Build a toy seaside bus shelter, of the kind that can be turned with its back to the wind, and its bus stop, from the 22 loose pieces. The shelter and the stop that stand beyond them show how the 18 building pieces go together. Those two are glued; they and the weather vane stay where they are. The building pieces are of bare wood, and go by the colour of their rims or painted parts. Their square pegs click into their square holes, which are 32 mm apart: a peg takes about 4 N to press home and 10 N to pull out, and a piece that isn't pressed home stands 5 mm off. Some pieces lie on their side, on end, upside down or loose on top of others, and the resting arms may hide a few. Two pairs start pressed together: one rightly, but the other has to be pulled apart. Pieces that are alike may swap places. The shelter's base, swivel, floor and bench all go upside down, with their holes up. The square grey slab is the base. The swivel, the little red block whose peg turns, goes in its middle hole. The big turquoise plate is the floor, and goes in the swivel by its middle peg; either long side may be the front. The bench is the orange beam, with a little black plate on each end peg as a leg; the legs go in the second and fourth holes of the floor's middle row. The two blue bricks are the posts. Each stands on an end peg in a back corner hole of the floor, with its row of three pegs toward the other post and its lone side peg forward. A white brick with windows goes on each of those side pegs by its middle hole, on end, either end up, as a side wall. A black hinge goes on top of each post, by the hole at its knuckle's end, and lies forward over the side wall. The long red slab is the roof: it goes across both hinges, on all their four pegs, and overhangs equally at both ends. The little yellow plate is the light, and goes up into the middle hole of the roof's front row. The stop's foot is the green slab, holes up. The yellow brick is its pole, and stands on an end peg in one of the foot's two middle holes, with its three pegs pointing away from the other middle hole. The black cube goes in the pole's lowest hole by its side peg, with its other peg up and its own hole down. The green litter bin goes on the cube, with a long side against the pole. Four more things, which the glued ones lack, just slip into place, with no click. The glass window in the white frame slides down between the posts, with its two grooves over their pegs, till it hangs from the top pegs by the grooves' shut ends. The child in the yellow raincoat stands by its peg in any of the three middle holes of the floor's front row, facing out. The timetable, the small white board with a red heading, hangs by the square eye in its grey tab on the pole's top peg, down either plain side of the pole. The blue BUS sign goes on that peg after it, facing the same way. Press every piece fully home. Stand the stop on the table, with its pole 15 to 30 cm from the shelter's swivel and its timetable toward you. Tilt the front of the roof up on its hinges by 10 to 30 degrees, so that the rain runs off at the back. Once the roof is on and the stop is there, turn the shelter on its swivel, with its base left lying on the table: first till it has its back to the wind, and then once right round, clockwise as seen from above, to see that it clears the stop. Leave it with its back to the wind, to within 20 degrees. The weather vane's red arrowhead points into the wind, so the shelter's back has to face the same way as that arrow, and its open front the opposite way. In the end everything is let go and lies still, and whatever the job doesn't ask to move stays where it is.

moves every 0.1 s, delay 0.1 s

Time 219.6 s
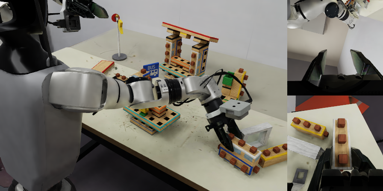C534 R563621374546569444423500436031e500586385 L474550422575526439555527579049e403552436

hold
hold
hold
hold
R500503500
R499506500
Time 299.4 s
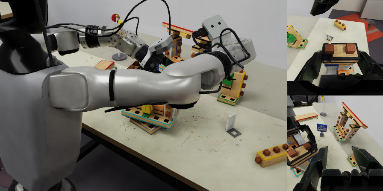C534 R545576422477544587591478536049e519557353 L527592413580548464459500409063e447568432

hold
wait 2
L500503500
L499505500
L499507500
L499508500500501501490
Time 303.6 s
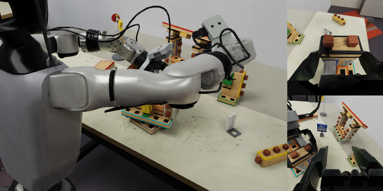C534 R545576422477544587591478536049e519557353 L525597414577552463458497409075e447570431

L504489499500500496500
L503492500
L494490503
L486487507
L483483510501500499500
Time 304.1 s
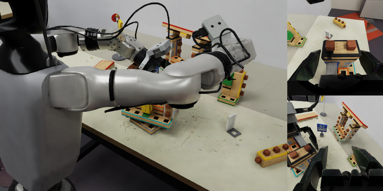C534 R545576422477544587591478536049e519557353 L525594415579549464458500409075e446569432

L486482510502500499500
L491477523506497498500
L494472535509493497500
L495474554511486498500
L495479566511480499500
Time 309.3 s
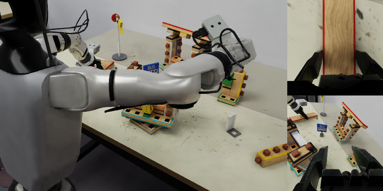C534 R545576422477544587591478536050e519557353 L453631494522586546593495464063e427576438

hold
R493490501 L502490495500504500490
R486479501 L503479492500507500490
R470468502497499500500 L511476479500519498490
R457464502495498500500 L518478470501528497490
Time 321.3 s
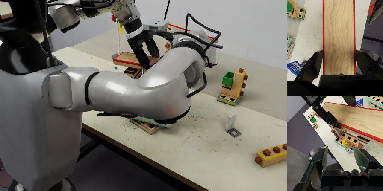C534 R511580398457562566590537524050e509547331 L510583420548585479463498407063e450548427

R503499499 L500498504
L500497503
L500497503
L500497502
L500497501
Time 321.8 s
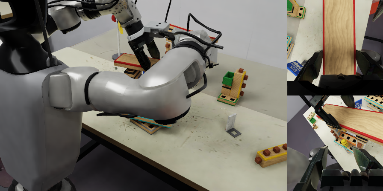C534 R512579398457562566590538523050e509547330 L511584421547586480464499407063e450549427

L500498502
L501498501
L501498501
hold
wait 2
L499500499
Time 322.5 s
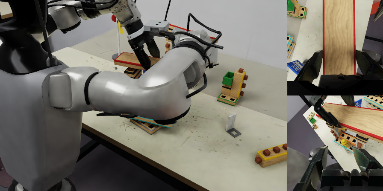C534 R512579398457562566590537523050e509547330 L511584421548586481464499407063e450549427

L498500500501499499490
L498501499
L499502498
L499503498
L499503498
L499504498
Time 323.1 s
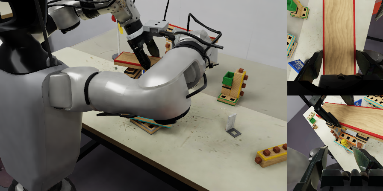C534 R512579398457562566590537523050e509547330 L511584422549586483465502406063e450549427

L499504498
L499505498
L500505498
L499504498
L499504498
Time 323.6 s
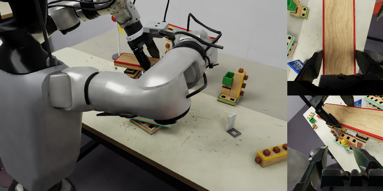C534 R512579398457562566590537523050e509547330 L511584422549585483465502406063e450550428

L499504498
L499504498
L499504498
L499504498
L499504499
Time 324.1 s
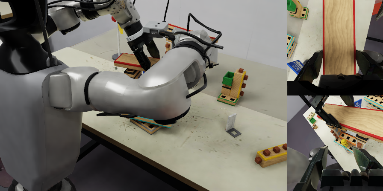C534 R512579398457562566590537523050e509547330 L511584421550585483465501406063e450550428

L499503500
L499503500
L499503500
L499503500
L499503500
L499503499
L499503499
L499503500
L499503500
L499498499
L499494499500500500490
L499494499
L501492499
L501492500
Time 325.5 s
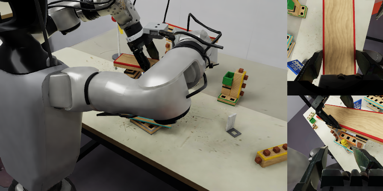C534 R512579398457562566590537523050e509547330 L510585421549586482465500406063e450550428

L501492500
L501492500
L501494500
L501496500
L501497500
L501498500
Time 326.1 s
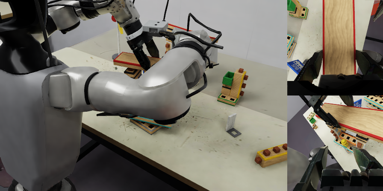C534 R512579398457562566590537523050e509547330 L511584421549585482465501406063e450549428

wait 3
L500501500
L500502500
L500503500
L499504500
L499504500
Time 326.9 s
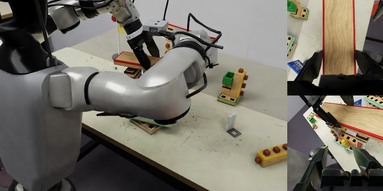C534 R512579398457562566590537523050e509547330 L511583421550585482465501406063e449549428

L499504500
L499505500
L499505500
L500505500
L500505500
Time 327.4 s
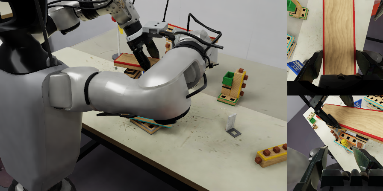C534 R512579398457562566590537523050e509547330 L511584421550585482465501406063e449550428

L500504500
L500503500
L500502499
hold
hold
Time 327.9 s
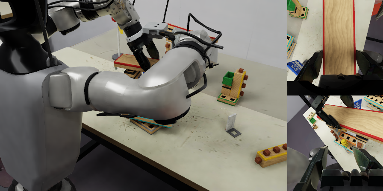C534 R512579398457562566590537523050e509547330 L511585421550585482465501406063e449551428

hold
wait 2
L499503500
L499506500
L500505500
L499507500
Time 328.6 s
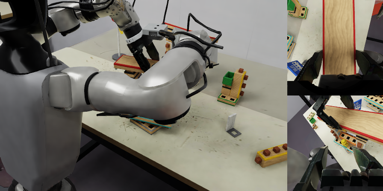C534 R512579398457562566590537523050e509547330 L511586421550585482465501406063e449551429

L499510500
L499510499
L498513499
L497516499
L496515499499500503490
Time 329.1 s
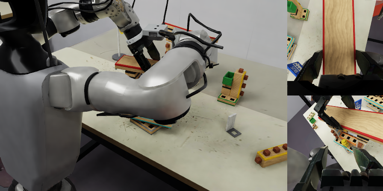C534 R512579398457562566590537523050e509547330 L512586421553583483465503406063e449552429

L495514500499499504490
L495514500499499505490
L495514500499499505490
L495514500499499505490
L494514500500499505490
L494514500500499505490
L495513500499499505490
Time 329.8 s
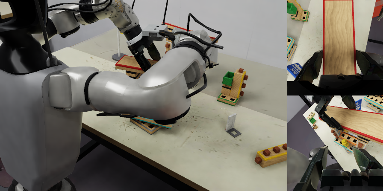C534 R512579398457562566590537523050e509547330 L512586421554582482465503407063e449553430

L495514500499500505490
L495514500499500505490
L494514500500500505490
L494513500500499505490
L494513500500499505490
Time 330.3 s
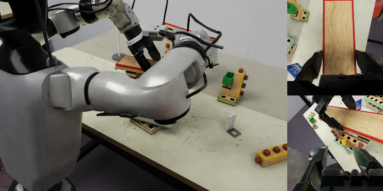C534 R512579398457562566590537523050e509547330 L512586421554582482465503407063e449553430

L494514500500499505490
L494515500498499507490
L493516500497499510490
L493516501497499509490
L493515501499499508490
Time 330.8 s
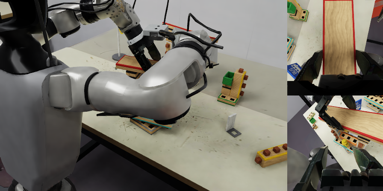C534 R512579398457562566590537523050e509547330 L512586421553583481465501406063e449553429

L493515500499500507490
L493515501500499506490
L493515501500499506490
L492515500500499506490
L492516500499499507490
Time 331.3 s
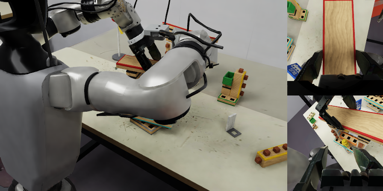C534 R512579398457562566590537523050e509547330 L512586421552583480464500407063e450552429

L492516500499499507490
L492516501499499507490
L492515500499499506490
L492515500500499506490
L493515500500499506490
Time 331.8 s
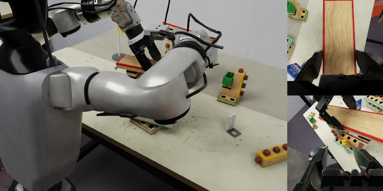C534 R512579398457562566590537523050e509547330 L512586421552583480465500406063e450552429

L492516500499499507490
L492516500499499507490
L492517500499499508490
L491518500498499509490
L491518500499499509490
L491517500499499508490
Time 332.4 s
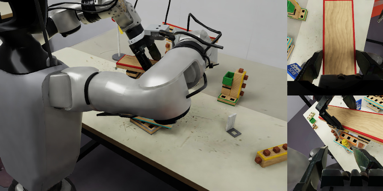C534 R512579398457562566590537523050e509547330 L512586421551583480465499406063e450552428

L491517501500499508490
L491517500500499508490
L491517501500499507490
L491517501500499507490
L492517500499499507490
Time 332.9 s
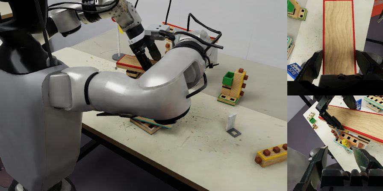C534 R512579398457562566590537523050e509547330 L512586421551584480464499407063e450552428

L492517500499499507490
L491517501499498507490
L491517501499499507490
L491517500499499507490
L491518500499499508490
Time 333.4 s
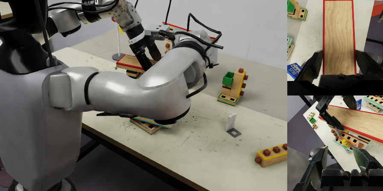C534 R512579398457562566590537523050e509547330 L512586421551584480464499407063e450552428

L491517500499499508490
L491517501499498507490
L491517501500498507490
L492517500500499507490
L491518500499499508490
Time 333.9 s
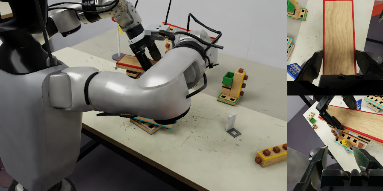C534 R512579398457562566590537523050e509547330 L512586421551584480464499407063e450552428

L491517501499498507490
L491518500499499508490
L490520500499499509490
L490519501499498509490
L490519501500499508490
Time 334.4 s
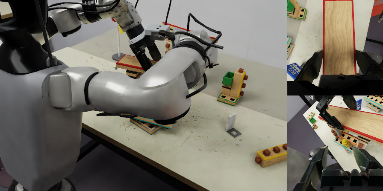C534 R512579398457562566590537523050e509547330 L512587421550584479465498407063e450552428

L490518500500499508490
L491518500500499508490
L491518501500498508490
L491518501500498508490
L490518501500499507490
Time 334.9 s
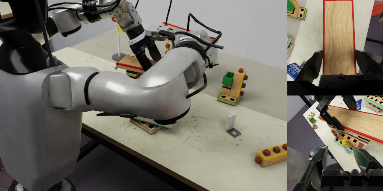C534 R512579398457562566590537523050e509547330 L512587421550584480465499407063e450552428

L490518501499499507490
L491517499499499507490
L492516500499499507490
L491516500499499507490
L491516500499498507490
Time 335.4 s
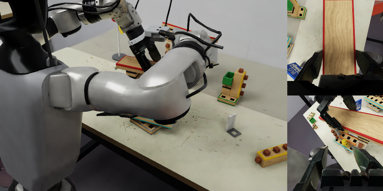C534 R512579398457562566590537523050e509547330 L512587421550584480464499407063e450552428

L491516500499499507490
L491517500499499507490
L491517500499499508490
L492516500499499507490
L491516500499498507490
L491516500500499507490
L491516500500499507490
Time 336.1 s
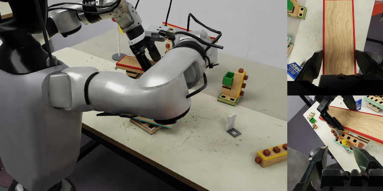C534 R512579398457562566590537523050e509547330 L512587421550584480465499407063e450552428

L491517500499499508490
L491517500499499507490
L492507500500499501490
L493498498501500495490
L494498498500500496490
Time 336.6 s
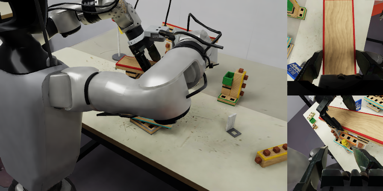C534 R512579398457562566590537523050e509547330 L512587421550584480464499407063e450552428

L497498498
L499498500496500502490
L499497501492500504490
L499497502490501505490
L500497502490501504490
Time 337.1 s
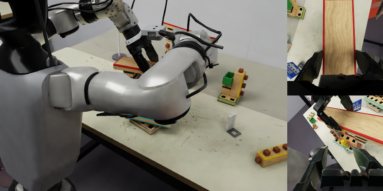C534 R512579398457562566590537523050e509547330 L510587421551583477465496406063e448553430

L500497503490500504490
L500497502490500504490
L500497502490500504490
L500497502490501504490
L501497502490501504490
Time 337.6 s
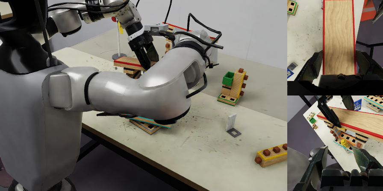C534 R512579398457562566590537523050e509547330 L511586422546581464466478408063e451551428

L501497503491501504490
L500498503494500503490
L498498504
L498499503
L498499502
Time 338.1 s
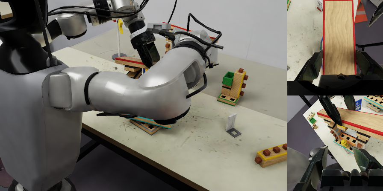C534 R512579398457562566590537523050e509547330 L511586422543578453466466412063e456552422

L498499502
L498499502
L499499503
L499499502
L500499502
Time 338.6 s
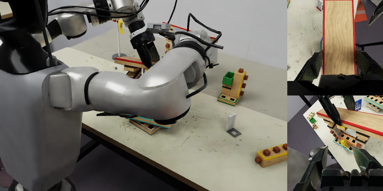C534 R512579398457562566590537523050e509547330 L511586422542578453466465412063e456552422

hold
hold
hold
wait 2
L500500499
hold
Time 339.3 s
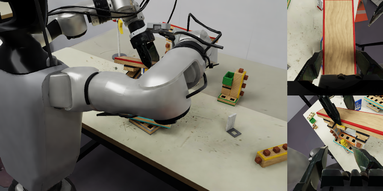C534 R512579398457562566590537523050e509547330 L511586422542578454467466412063e456552422

L500500498499501500514
L501500498498500500514
L500500498498500500511
L499503498
L499504498
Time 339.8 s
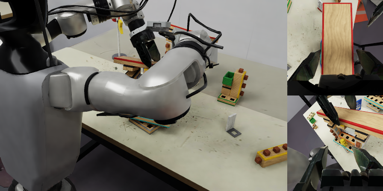C534 R512579398457562566590537523050e509547330 L511584422542578454467466412075e456551422

L500504499
L500503499
L496491501497501500500
L492479503495502499500
L493469496484502494500
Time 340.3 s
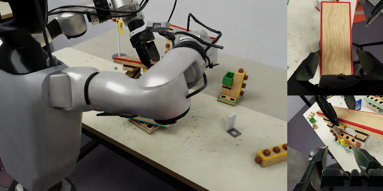C534 R512579398457562566590537523050e509547330 L510584422541577451466463413075e455551423

L495464486473502490500
L499464487468497483500
L500469493469492480500
L497476507475484479500
L495479513479481479500
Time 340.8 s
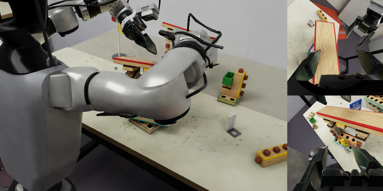C534 R512579398457562566590537523050e509547330 L508573424560545434465441428076e446554431

L485489530486474481500
L478496540490469482500
L469503546496468486500
L465506545500470489500
L461510542503473493500
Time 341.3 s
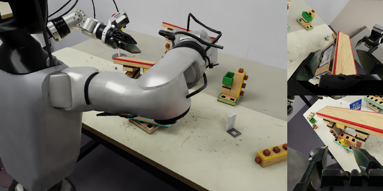C534 R512579398457562566590537523050e509547330 L496580443591523465489432427076e420573439

L457516540505474496500e455526483
L453517537506475498505e458522479
L449518538508475500505
L445517536510476503500
L445519533510477504500
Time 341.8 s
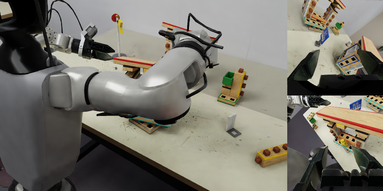C534 R512579398457562566590537523050e509547330 L474595460596526505522435427080e398582431

L442518529511478506500
L440519527511479507500
L437516524512480509500
L435515523512480510500
L434513519513481512500e480498471
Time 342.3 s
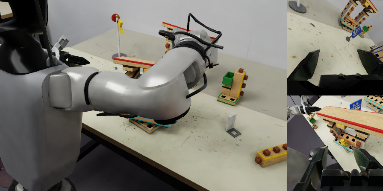C534 R512579398457562566590537523050e509547330 L445609471584538539555448435080e383581418

L433512517513482513500e484500472
L429512513512483515500
L426512511512483517500
L427511508512483518500
L428510506512484518500
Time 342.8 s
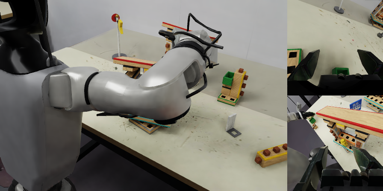C534 R512579398457562566590537523050e509547330 L414619475559547565580471448080e376580407

L435509505511486518500
L441508504510488517500
L458508505507491514500
L472509507504494510500
L485507504501497506500
